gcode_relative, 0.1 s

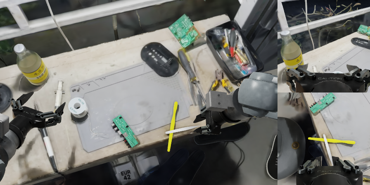R 380 -119 79, 1 32 -95, 100 -1 1, 29. L 418 320 164, 79 -22 -58, -27 -96 1, 101. Camera 121 43 965, 38 2 -93, 6 -100 0

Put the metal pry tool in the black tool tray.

T1 G91 G1 X1.2 Y5.3 Z-2.8 A-0.5 B0.2 C5.2 S27.8
